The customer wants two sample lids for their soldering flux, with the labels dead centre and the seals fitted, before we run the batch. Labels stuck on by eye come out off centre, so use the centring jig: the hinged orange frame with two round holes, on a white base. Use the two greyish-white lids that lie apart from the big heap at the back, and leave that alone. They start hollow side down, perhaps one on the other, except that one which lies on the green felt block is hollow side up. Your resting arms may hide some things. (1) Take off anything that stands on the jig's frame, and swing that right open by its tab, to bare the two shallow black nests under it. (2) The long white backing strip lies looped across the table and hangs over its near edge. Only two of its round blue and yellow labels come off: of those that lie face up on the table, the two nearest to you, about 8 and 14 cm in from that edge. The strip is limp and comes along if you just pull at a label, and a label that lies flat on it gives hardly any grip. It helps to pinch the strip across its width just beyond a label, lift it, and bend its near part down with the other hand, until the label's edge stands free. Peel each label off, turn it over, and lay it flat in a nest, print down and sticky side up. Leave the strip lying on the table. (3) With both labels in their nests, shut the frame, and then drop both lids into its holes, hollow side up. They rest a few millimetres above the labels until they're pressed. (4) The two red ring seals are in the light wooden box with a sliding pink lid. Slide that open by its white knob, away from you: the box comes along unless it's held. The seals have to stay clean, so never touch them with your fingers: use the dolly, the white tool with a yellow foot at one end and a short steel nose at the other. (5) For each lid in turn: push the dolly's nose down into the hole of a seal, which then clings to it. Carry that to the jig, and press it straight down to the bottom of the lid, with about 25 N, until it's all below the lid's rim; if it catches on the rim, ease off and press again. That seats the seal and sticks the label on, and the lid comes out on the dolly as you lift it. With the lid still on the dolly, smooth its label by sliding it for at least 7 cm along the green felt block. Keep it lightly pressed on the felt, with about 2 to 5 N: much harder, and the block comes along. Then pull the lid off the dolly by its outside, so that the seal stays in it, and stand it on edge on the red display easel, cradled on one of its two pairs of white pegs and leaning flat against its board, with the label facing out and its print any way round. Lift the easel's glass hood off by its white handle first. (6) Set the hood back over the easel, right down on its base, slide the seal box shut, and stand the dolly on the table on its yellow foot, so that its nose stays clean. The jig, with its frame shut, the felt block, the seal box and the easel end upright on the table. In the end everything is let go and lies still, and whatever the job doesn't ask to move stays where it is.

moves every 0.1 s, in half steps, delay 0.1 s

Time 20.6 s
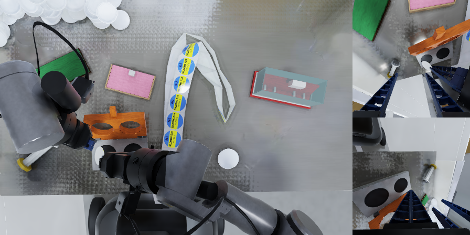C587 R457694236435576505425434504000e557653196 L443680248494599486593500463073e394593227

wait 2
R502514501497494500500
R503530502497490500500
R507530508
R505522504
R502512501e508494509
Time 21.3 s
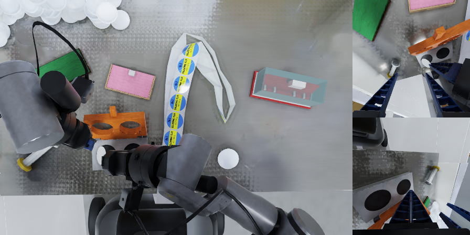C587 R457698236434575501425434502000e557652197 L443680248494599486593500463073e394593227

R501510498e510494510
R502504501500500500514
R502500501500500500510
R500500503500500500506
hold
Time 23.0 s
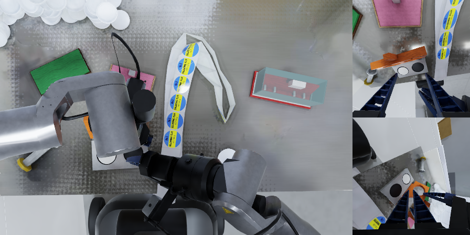C587 R474685235423564508444427539010e576649183 L472687249494599490596503474073e417601237

R593488479449570536500 L624540513511486496500
R590488479452566536500 L608540518512490494500
R566492481466546534500 L570532517509494495500
R545498482477528530500 L543522513507498495500
R536498483479522540500 L517510508
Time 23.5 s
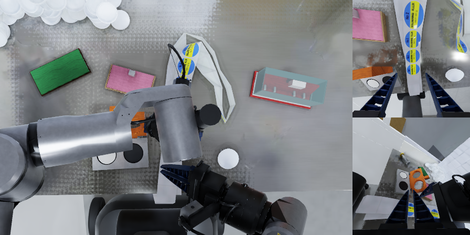C587 R495679230415541533507446584010e581641146 L501697252499600499599501485073e441610237

R533496480480522551500 L506504499
R535494484469536565500
R533486488459544575500
R536484490451544579500
R538482494450540580500
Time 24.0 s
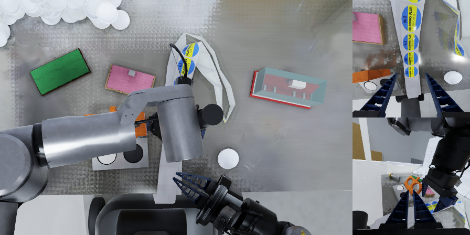C587 R503674227415502553552487584010e569640132 L502697253500600500599500486073e442610237

R535488497444532578500
R532494498441524578500
R524496499440514577500
R520502500438506576500
R519506502436502575500
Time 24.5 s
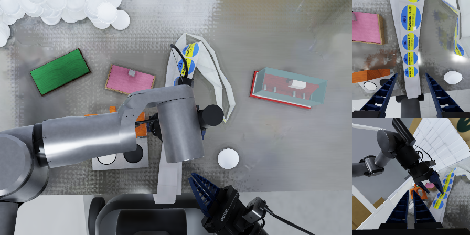C587 R511671227437482576548568556010e559638125 L503698253500600500599500485073e442610237

R516510502435500573500
R513508503435500566500
R512506504437500560500
R509502502455500541500
R504500498473500522500
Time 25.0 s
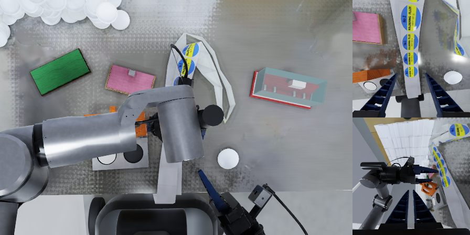C587 R516673229447492584497600507010e565634123 L503698253500600500599500485073e442610237

R502500497487500510500
hold
hold
hold
L499518502511500506508
L496536502523500510508
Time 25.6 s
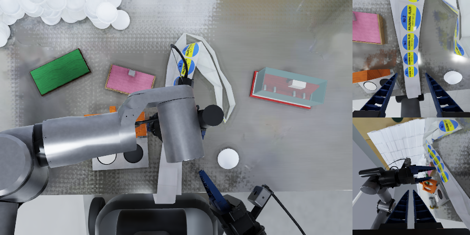C587 R516673229447497585487599496010e568631122 L503698253499600502599501486075e443611237

L497546498523502513509
L497550498520502510506
L497542498511500506500
L497534498
L498520503502498501472
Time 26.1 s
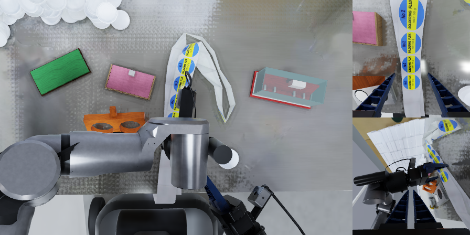C587 R516673229447497585487599495010e568631122 L502708253492598517598510486086e448614235

L497510500500500500472
L494506501499500502465
L493504502500500503479
L492504501500498503489
L492504501499498502489
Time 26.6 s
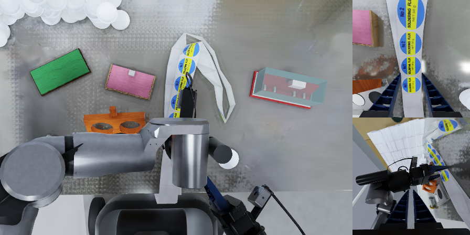C587 R516673229447497585487599495010e568631122 L503710253492598518599510486051e449616234

L492504501499500502489
R479498507 L490486500499492502490
R460498512 L487470497500482503490
R430496521498502499500 L488446499502474501490
R409496528496502499500 L490434497500470500490
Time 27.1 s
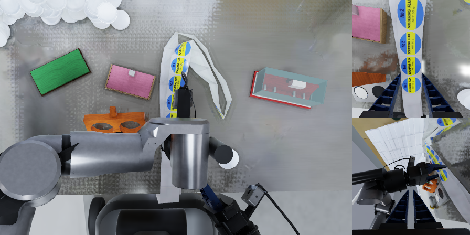C587 R511673230447498585487599494010e566633123 L501707252489598517599511495051e448614235

R425490525 L488428499501468498490
R451490517500498500500 L490428497501468498490
R478496508 L490430497500468500490
R492496504 L490430497500468500490
L491444498500476500490
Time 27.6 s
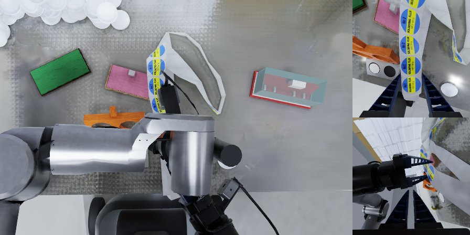C587 R498672234447500585487599492010e560637124 L498689251485598513596511525051e444607238

L494458501501484498490
L497478500501492498490
L499492502
hold
hold
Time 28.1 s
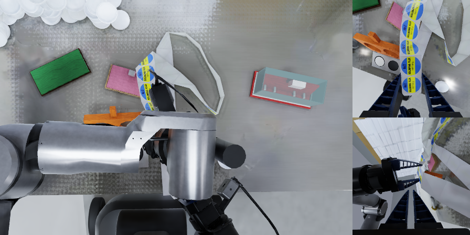C587 R497672234447500585488599492010e560637124 L497683250485598512593511534051e443603239

hold
hold
hold
hold
hold
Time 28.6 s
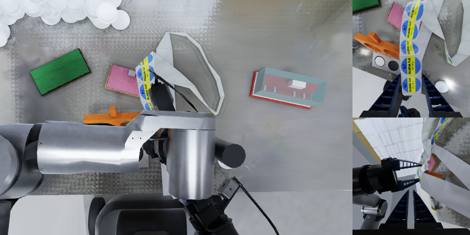C587 R497672234447500585488599492010e559637124 L497683250484598512593511535051e443603239

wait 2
R496508512500500500505
R489518524498500499505
R488524521
R490524513497500500500
R495524503
R496524499
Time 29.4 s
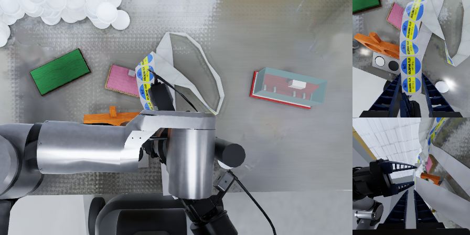C587 R495677238447502585489599491014e558641128 L497683251484598512593511535051e442603239

R500516497
R503506500
R508502509
R512502517
R514500521
